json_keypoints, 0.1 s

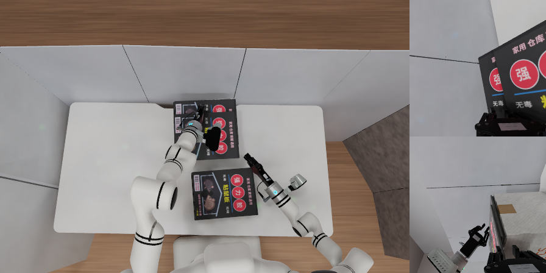R 405 -105 216, 79 61 0, 0 0 -100, 26. L 598 63 236, 72 -22 -66, -65 15 -75, 19. Camera 184 62 1372, 26 0 -97, -2 -100 0
{"right": {"points": [310.1, -178.2, 216.1, 405.0, -104.7, 239.0, 405.0, -104.8, 193.0]}, "left": {"points": [511.9, 89.8, 315.2, 585.2, 65.8, 221.3, 610.2, 60.1, 250.2]}}

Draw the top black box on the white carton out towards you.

{"right": {"points": [310.3, -178.4, 216.1, 405.1, -104.8, 239.1, 405.1, -104.9, 192.9]}, "left": {"points": [491.7, 97.5, 333.4, 563.7, 74.5, 237.4, 592.5, 65.5, 272.3]}}
